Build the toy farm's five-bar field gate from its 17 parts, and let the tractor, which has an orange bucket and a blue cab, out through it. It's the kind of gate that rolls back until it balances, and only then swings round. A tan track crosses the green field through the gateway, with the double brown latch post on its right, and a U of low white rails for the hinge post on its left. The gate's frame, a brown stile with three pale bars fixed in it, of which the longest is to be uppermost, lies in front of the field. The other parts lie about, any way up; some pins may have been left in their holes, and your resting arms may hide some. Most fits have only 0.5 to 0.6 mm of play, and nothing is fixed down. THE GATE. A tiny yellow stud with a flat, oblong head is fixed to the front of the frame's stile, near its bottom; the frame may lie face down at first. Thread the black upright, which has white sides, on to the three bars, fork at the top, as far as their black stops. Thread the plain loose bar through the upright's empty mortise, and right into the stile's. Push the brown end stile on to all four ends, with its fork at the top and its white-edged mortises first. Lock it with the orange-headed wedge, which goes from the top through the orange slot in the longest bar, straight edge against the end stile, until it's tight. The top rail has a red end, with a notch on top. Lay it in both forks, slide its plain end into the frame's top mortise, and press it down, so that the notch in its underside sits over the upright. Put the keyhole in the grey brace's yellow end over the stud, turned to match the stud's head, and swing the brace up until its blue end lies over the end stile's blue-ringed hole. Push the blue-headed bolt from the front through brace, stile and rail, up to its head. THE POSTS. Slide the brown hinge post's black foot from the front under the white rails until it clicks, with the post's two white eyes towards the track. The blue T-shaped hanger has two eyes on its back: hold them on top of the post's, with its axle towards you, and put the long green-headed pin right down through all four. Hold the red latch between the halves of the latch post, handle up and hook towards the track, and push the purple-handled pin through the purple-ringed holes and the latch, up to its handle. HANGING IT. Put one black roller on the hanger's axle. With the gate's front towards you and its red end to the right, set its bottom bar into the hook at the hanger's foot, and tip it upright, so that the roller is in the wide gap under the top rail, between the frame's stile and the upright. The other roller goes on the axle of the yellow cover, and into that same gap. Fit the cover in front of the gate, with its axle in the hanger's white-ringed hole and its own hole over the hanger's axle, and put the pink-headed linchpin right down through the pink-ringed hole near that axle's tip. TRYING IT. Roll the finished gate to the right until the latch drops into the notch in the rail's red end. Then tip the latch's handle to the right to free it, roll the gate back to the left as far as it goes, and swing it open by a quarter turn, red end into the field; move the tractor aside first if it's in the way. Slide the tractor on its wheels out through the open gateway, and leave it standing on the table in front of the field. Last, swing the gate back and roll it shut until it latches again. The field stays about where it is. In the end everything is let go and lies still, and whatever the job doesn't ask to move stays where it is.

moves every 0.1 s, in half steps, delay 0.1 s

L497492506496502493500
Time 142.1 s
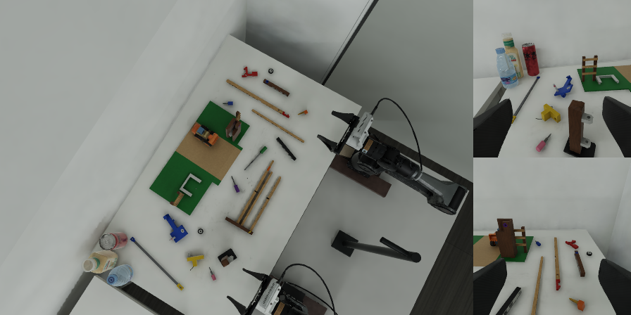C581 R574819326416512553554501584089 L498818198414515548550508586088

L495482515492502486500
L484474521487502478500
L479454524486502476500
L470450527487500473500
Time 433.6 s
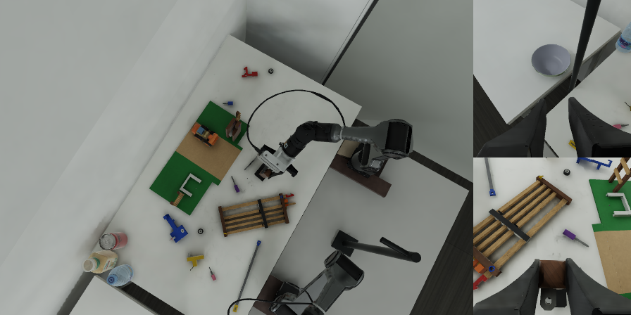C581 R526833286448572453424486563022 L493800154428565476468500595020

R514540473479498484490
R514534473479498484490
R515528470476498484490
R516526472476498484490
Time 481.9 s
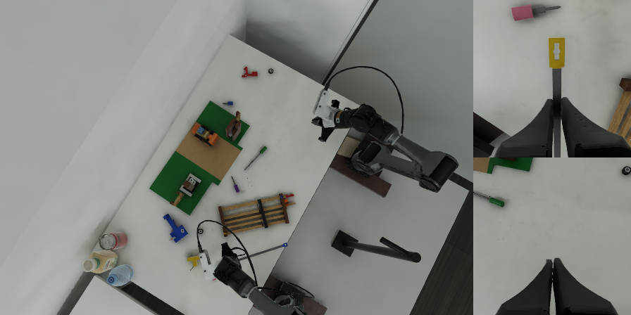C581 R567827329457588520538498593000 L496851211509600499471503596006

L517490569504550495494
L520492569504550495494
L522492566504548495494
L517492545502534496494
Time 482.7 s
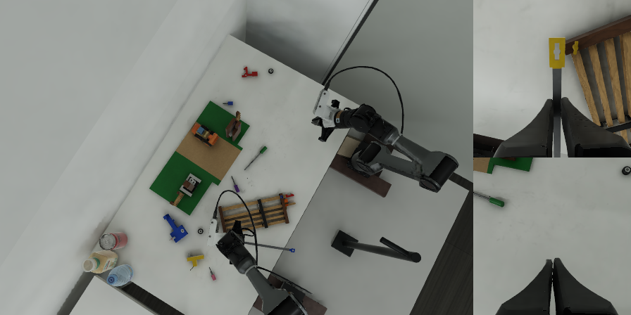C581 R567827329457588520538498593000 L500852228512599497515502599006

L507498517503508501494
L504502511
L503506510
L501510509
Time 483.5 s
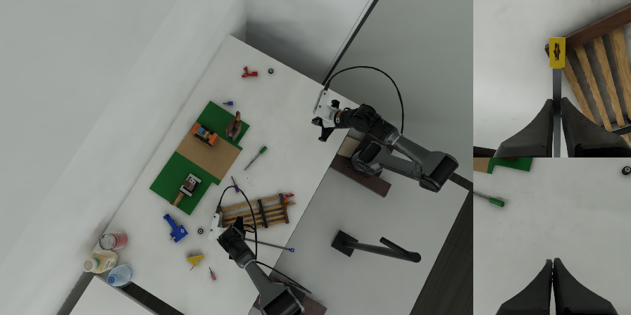C581 R567827329457588520538498593000 L501855231512599497520501598007

L505496504
L505496504
L505494504
L505494504
L504494502
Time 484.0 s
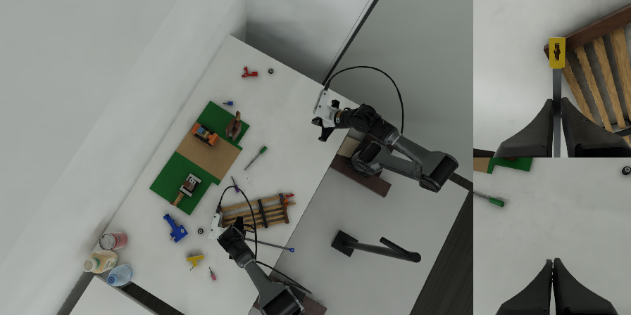C581 R567827329457588520538498593000 L501856231513599497520500598007

L502494503
L499494503
L499496503
hold
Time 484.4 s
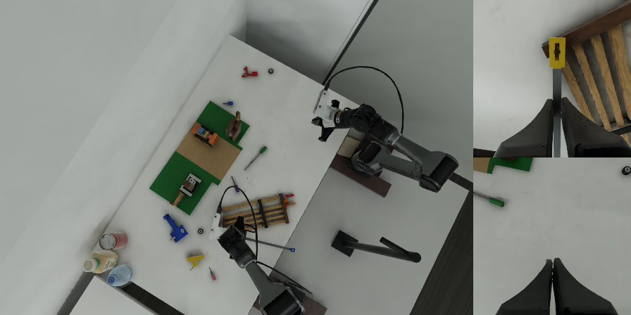C581 R567827329457588520538498593000 L501856231513599498521500598007

hold
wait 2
L499502498500500500509
hold
L497504499
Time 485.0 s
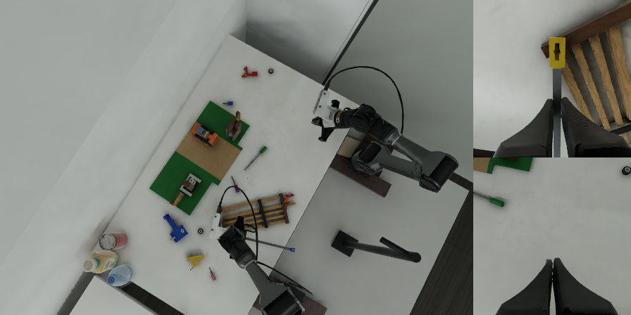C581 R567827329457588520538498593000 L501855232512599498521499598007

L497504499
L496504498
L498504497
L498504497
L499504498
L499504498
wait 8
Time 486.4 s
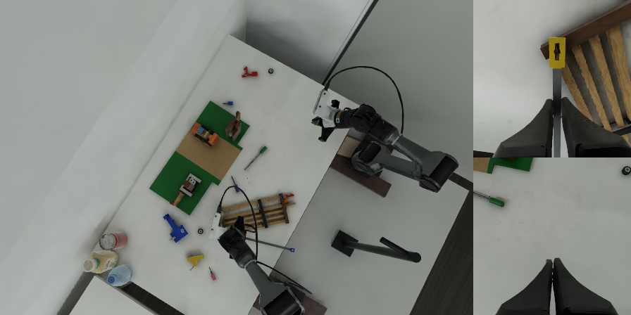C581 R567827329457588520538498593000 L501856232512599498521499598007

L499500498
L501502497
L500504496
L500504496
L498504497
L498502497
hold
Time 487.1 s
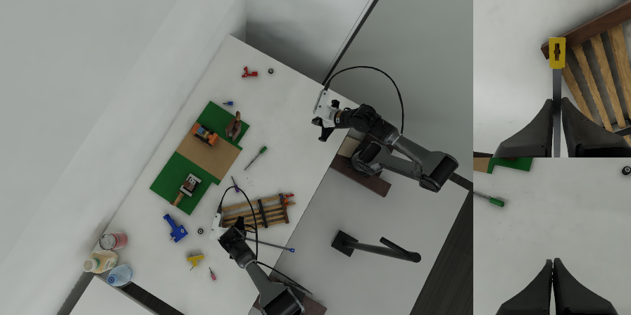C581 R567827329457588520538498593000 L501856231512599498522499598007

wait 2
L500502496
L500504496
L501502497
hold
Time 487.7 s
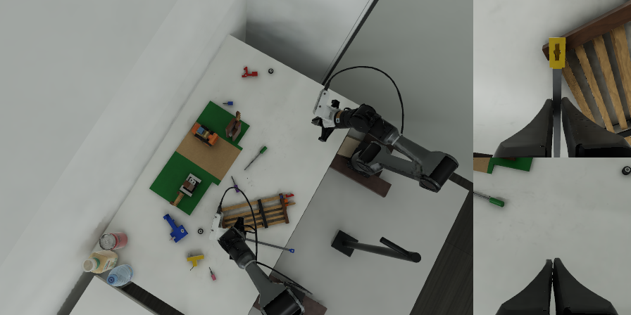C581 R567827329457588520538498593000 L501857231512599498521499598007

hold
hold
hold
L500502500
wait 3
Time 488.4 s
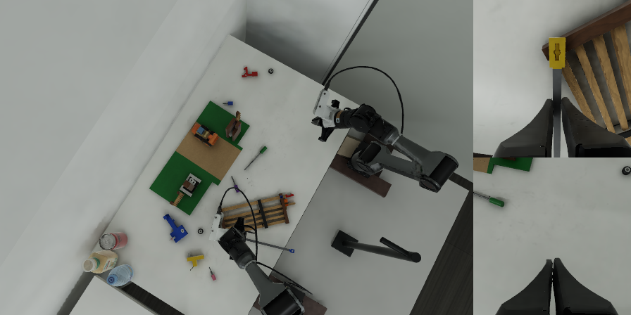C581 R567827329457588520538498593000 L501857231512599498521499598007

hold
hold
L503504501
L503506501
L503504501
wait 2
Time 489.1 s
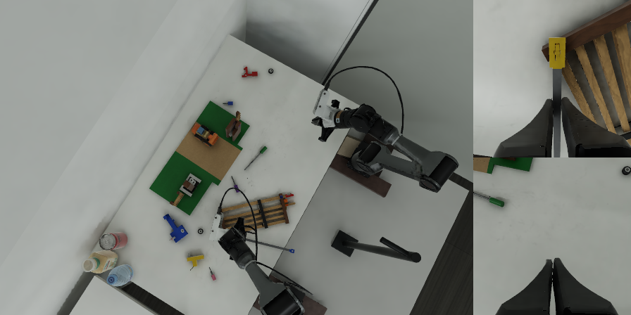C581 R567827329457588520538498593000 L501858231512599498521499598007

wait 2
L501502502
L501504502
L501506502
L500506500
hold
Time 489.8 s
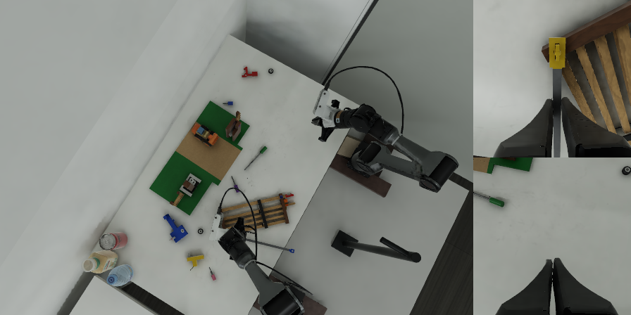C581 R567827329457588520538498593000 L501858231512599498521499598007

hold
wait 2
L502502499497498499500
L502502496495498496500
L502502496494496494500
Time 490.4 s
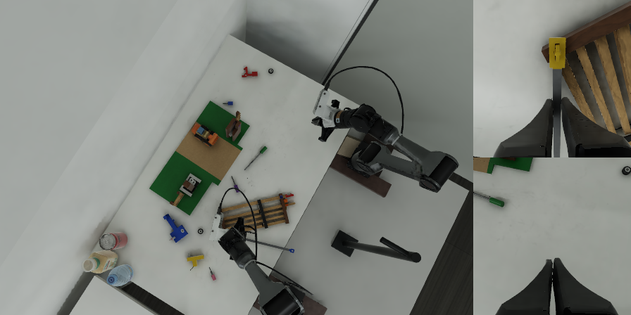C581 R567827329457588520538498593000 L501859231512599498521499598007

L503502498492494491500
L504498500494490490500
L505496501495488491500
L503496505497484495500
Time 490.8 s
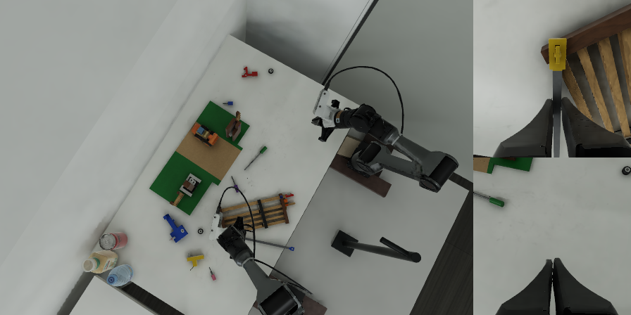C581 R567827329457588520538498593000 L502860231515599497518501598007

L502496508498482497500
L503494505497482495500
L505494504496482493500
L505494504496482493500
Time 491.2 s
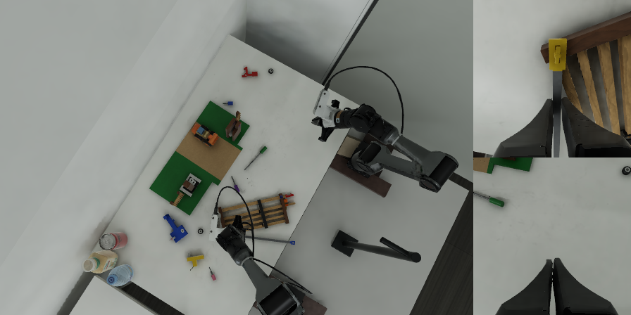C581 R567827329457588520538498593000 L502860232517599498509501600007

L505492504498482492500
L504492502498484492500
L504492502498486492500
L504492500498490492500
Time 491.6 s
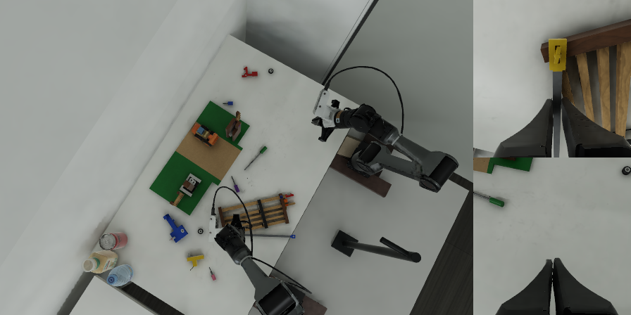C581 R567827329457588520538498593000 L502860233519598499500501600007

L503492498497494495500
L505494497497496495500
L505494497
L504494495
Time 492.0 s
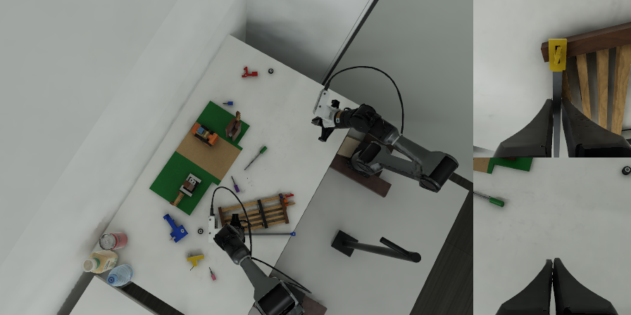C581 R567827329457588520538498593000 L502859234520598499497501600007

L502494496
L502496499
hold
hold
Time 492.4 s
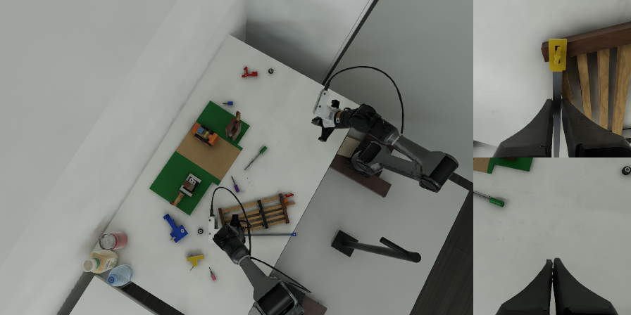C581 R567827329457588520538498593000 L503859233522598498496503600007

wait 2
L499498503502502499500
L499496503503500494500
L500496504506498490500
L499496505505496485500
L499498505505494485500
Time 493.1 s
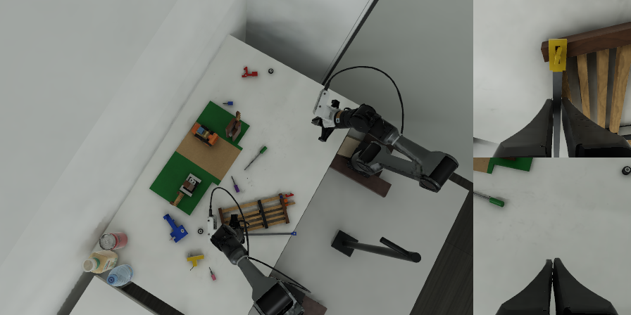C581 R567827329457588520538498593000 L503859233526597500495502600007

L498498508504488491500
L497498511502484496500
L496498514502482499500
L496500514502480499500
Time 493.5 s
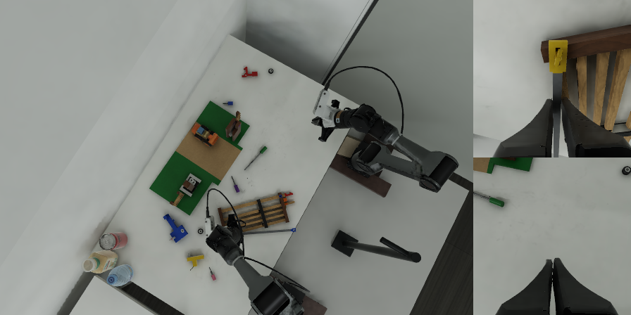C581 R567827329457588520538498593000 L502859234530595502489501599007

L495500512503480501500
L494500513501480502500
L494500513502478503500
L494500513502478503500
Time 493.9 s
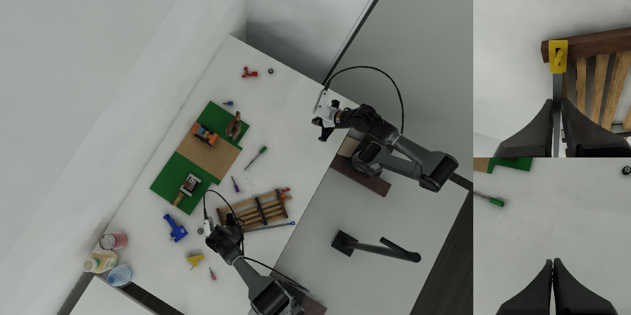C581 R567827329457588520538498593000 L502859235531595505479502598007

L494500513502480503500
L495500512502480503500
L497500511504480502500
L497500511504480502500
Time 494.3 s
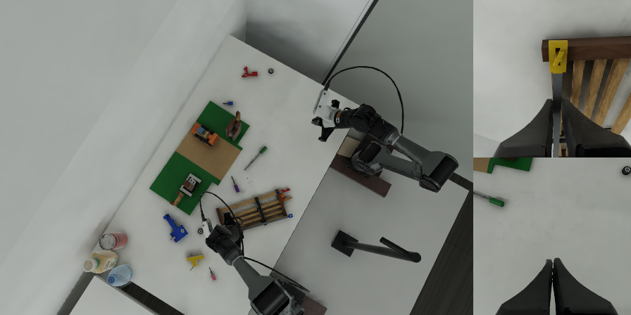C581 R567827329457588520538498593000 L501859237529595508469502595007

L497500511501482502500
L497500511501482502500
L496498509502480503500
L495498512502480503500
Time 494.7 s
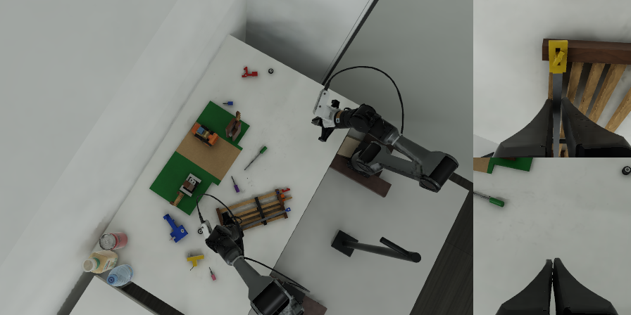C581 R567827329457588520538498593000 L501859238528595510460502592007

L495500512502480503500
L495498512503482505500
L493500509503482505500
L492500507501482506500
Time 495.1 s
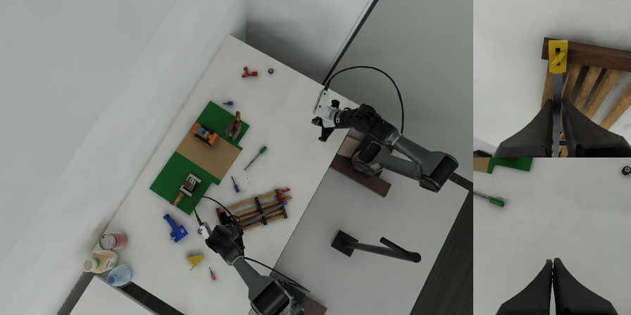C581 R567827329457588520538498593000 L500859239527596513451502587007

L494502506501484509500
L494502506499486510500
L498502504499492510500
L498502501498498508500
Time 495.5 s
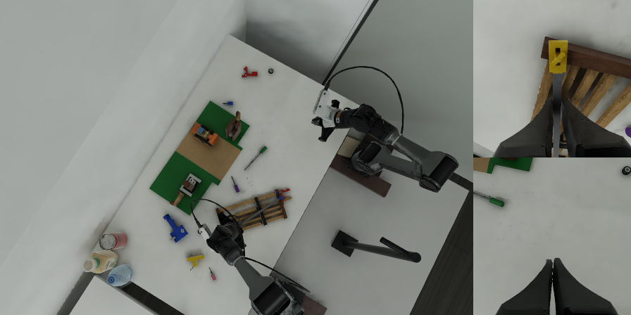C581 R567827329457588520538498593000 L500859240524596514443502582007

L497500499500500507500
L497500499501502506500
L497500499501502506500
L498498501
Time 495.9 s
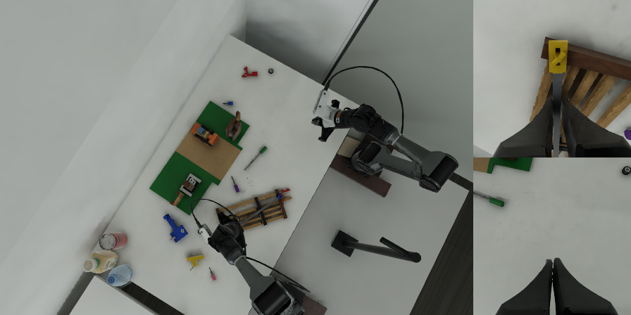C581 R567827329457588520538498593000 L500860240522597514442502581007

L498498501
hold
hold
hold
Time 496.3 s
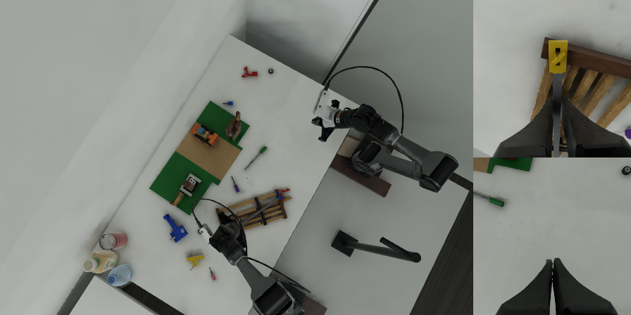C581 R567827329457588520538498593000 L500860240521597514443501582007

L500498500502500499500
L503498501502500496500
L503498501505496492500
L502496503506494490500
L502496503507492489500
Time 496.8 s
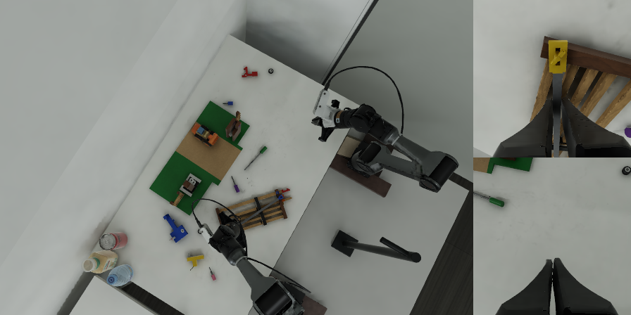C581 R567827329457588520538498593000 L500859240521597514443500582007

L503496505508490486500
L502498503506490487500
L502500503506490490500
L504502502500494493500
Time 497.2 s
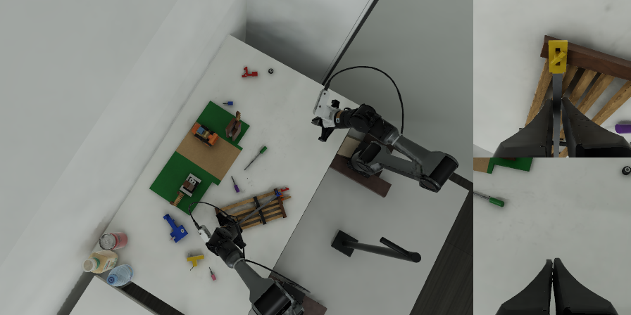C581 R567827329457588520538498593000 L499859241523595520439498579007

L505506501
L505504501
L505504501
L505504501
L504504502
L504502502
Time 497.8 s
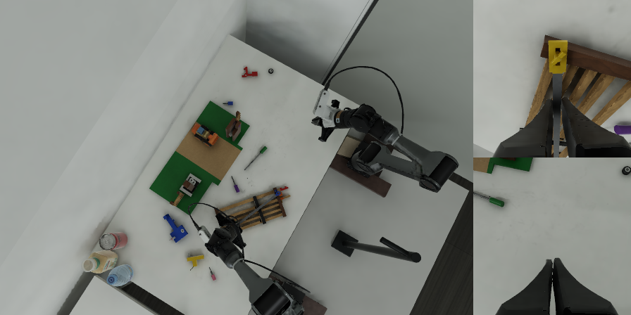C581 R567827329457588520538498593000 L499859241524595520438499578007

L504502502
hold
hold
hold
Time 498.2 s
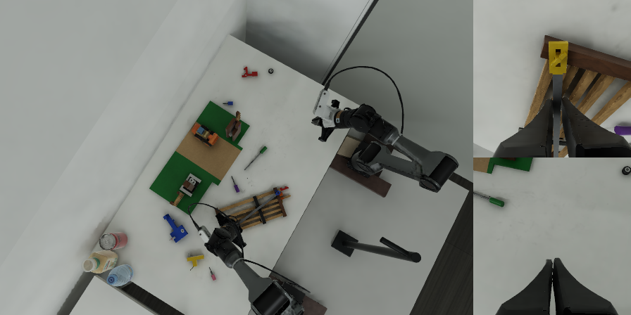C581 R567827329457588520538498593000 L499859241525595520437500578007

hold
L501498502500498500500
L500498504500494500500
L500498504500492500500
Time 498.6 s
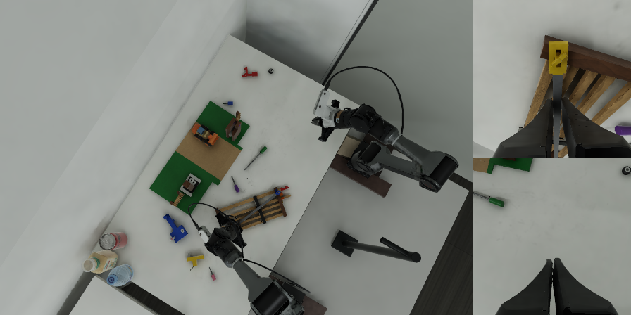C581 R567827329457588520538498593000 L499859241525595520437501577007

L498500504501494502500
L497500502
L497500502501496502500
L497500502
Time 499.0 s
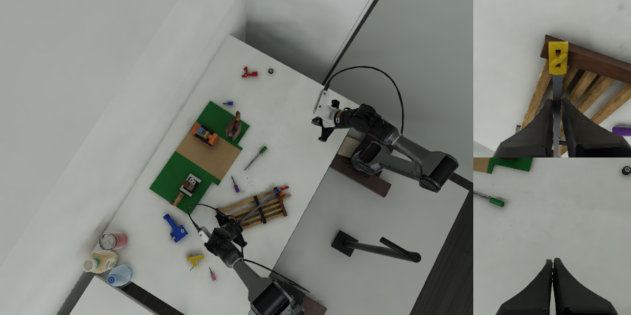C581 R567827329457588520538498593000 L499859242526594521434501575007

L497500502
L497500502
L497500502
hold
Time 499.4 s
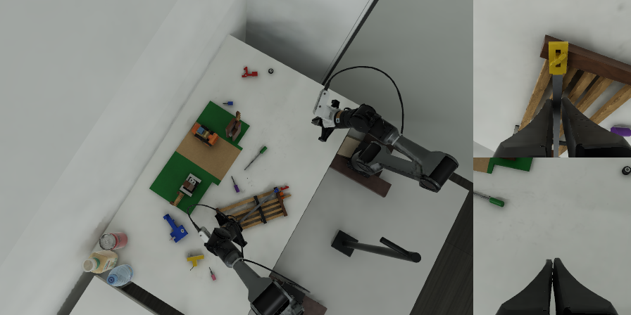C581 R567827329457588520538498593000 L499859242525594521433501575007

hold
hold
hold
hold
L499500498501500502514
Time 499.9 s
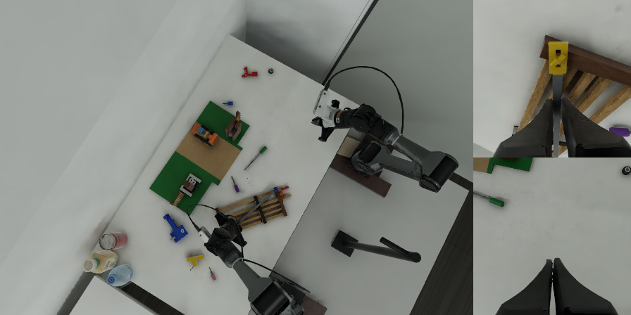C581 R567827329457588520538498593000 L499859242525594521433501574007

L499500498501500502508
hold
hold
hold
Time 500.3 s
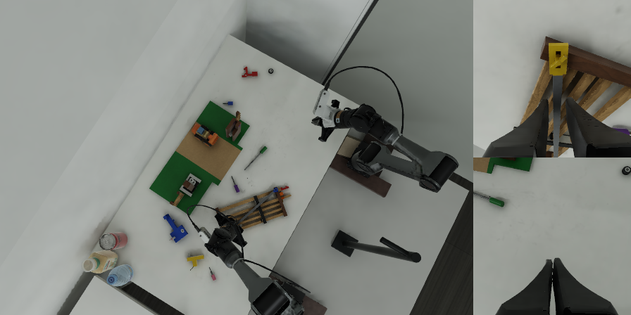C581 R567827329457588520538498593000 L499859242524595522433500574016

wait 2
L502492496499502498500
L503482494496502498500
L503474494
L502466496
L499474498
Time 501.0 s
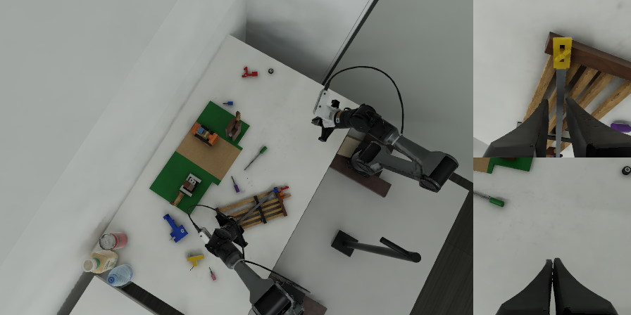C581 R567827329457588520538498593000 L500857242525594521433501575016

L497484499
L496492498
L496494498
L497494499
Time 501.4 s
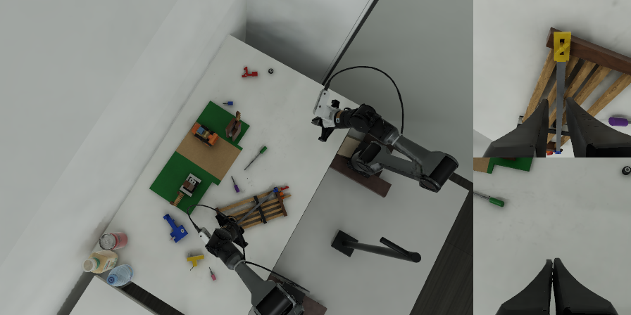C581 R567827329457588520538498593000 L500855241525594521434501575016

L497494499
L497496499
hold
hold
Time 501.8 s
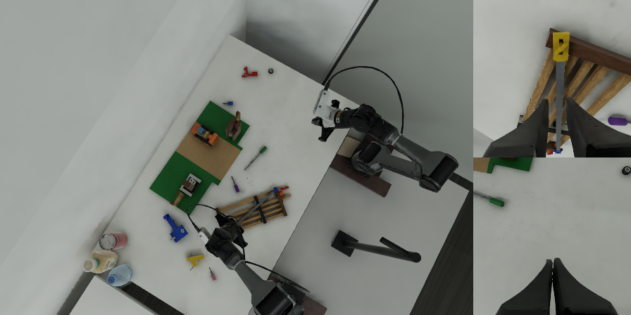C581 R567827329457588520538498593000 L500854241525595520434502575016

hold
hold
R485498502498494501538 L508490505506498494540
R468496505497488502538 L514482508510498489540
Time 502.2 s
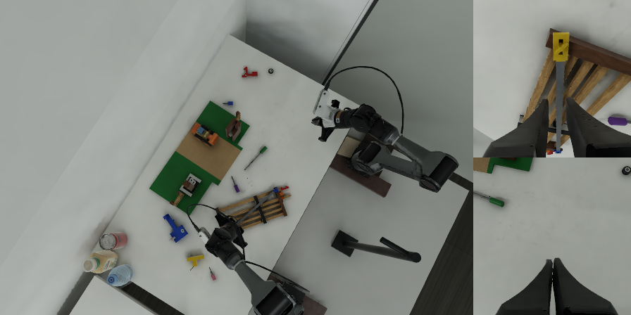C581 R567827330457588519537498593005 L500854241525595520434502575023

R443494510496476505527 L526480513518492483539
R423490515493468509507 L533482517522488478520
R435490512496474509500 L531492514517490481507
R434492518497476511500 L529496513517490481500
